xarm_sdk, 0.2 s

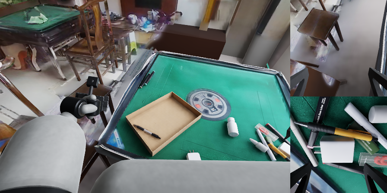R 321 -521 74, 1 -1 -100, 80 60 0, 77. L 519 311 104, 74 14 -66, 1 -98 -20, 89. Base. Camera 59 57 605, 70 2 -72, 2 -100 -1
right.set_servo_cartesian([320.8, -520.8, 73.8, 179.9, 0.5, 126.8])
right.set_gripper_position(728)
left.set_servo_cartesian([518.8, 311.2, 104.1, -163.3, -46.8, -11.7])
left.set_gripper_position(843)
base.move(0.0, 0.0, 0.0)

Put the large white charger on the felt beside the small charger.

right.set_servo_cartesian([321.0, -520.2, 70.5, 179.8, 0.4, 126.7])
right.set_gripper_position(739)
left.set_servo_cartesian([518.7, 311.0, 104.0, -163.3, -46.8, -11.6])
